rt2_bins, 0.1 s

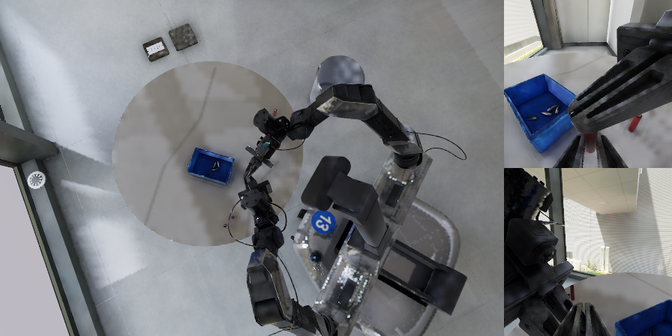R 405 34 560, 12 97 -22, 99 -12 -1, 4. L 401 38 520, 66 -47 -59, -58 -82 1, 10. Camera 313 165 1508, 9 -16 -98, -86 -51 0

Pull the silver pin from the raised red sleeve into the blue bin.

0 129 128 131 129 127 128 255 127 128 128 128 128 127 255
